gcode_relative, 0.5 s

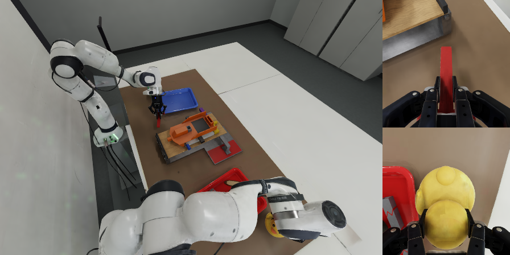R 644 -623 114, 1 2 -100, 10 -99 -2, 57. L 356 261 84, -20 -56 -81, -91 41 -5, 20. Camera 245 -528 951, 26 55 -79, 90 -43 0

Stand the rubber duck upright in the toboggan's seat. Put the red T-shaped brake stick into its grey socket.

T1 G91 G1 X-18.7 Y63.0 Z4.5 A-0.1 B-0.4 C-1.2 S16.3
T2 G91 G1 X1.1 Y-2.3 Z45.2 A8.7 B-5.7 C-7.4 S0.0
